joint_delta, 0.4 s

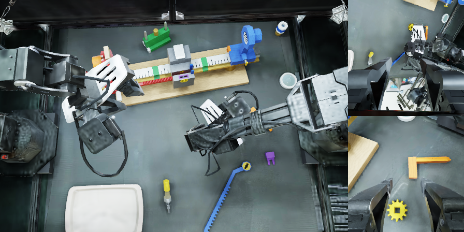R joints 5 28 11 -23 99 160, 56 -183 67, 45 -66 -60, -83 -56 -1, 42. L joints -1 -16 1 4 73 65, 16 94 351, 5 -51 -86, 38 -78 49, 43. Camera -171 13 885, 27 -1 -96, -3 -100 0

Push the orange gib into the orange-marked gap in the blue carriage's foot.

R507515528505470515499 L500500500500500500501
